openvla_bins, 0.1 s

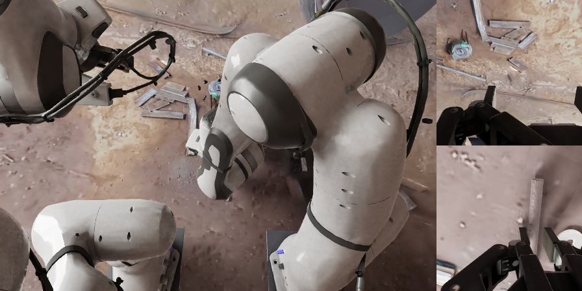R -1 94 1027, 1 46 89, 32 84 -44, 24. L -247 -173 684, 4 -2 100, -100 -5 4, 89. Camera 969, -2 -46 -89

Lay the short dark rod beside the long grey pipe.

128 128 128 128 128 128 63 128 128 128 128 128 128 255
